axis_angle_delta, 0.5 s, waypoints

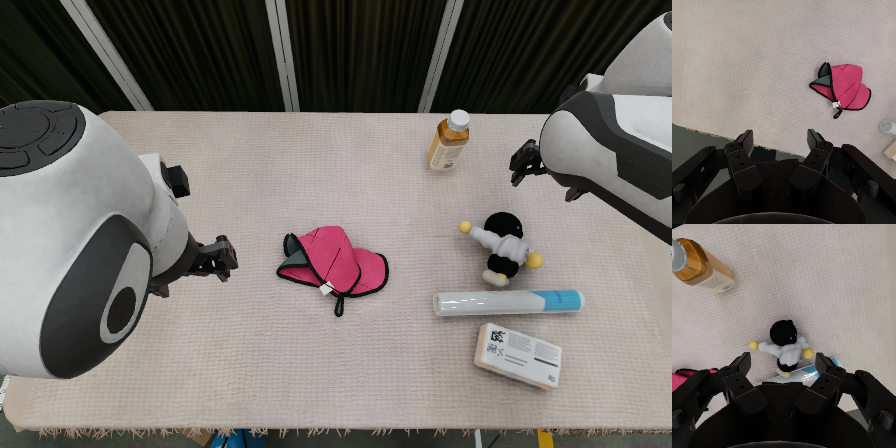R 582 -336 207, 0 -1 -100, -36 -93 1, 85. L 410 224 282, -1 0 -100, 25 -97 0, 72. Camera 258 39 812, 40 -2 -92, -3 -100 1

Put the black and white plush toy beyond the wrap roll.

right position: -0.3 0.1 0.0; rotation: 0.40 -0.48 0.78 0.4
left position: 0.0 0.0 0.0; gripper: 7.2
